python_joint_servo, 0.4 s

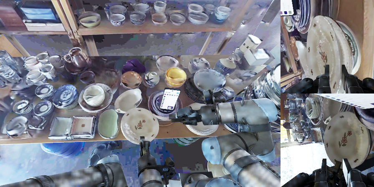R joints -82 -68 -152 -22 146 32, 280 -171 219, 13 85 -50, -9 -49 -86, 28. L joints -159 -100 -144 -4 142 35, 215 -40 116, 81 7 -58, -58 10 -81, 20. Camera 75 -7 751, 53 -5 -85, -4 -100 3
right.servo_j([-1.436, -1.190, -2.656, -0.392, 2.548, 0.556])
right.gripper.move(0.028)
left.servo_j([-2.769, -1.739, -2.519, -0.072, 2.474, 0.613])
left.gripper.move(0.020)

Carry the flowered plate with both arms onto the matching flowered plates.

left.servo_j([-2.716, -1.601, -2.477, -0.325, 2.326, 0.585])
left.gripper.move(0.021)
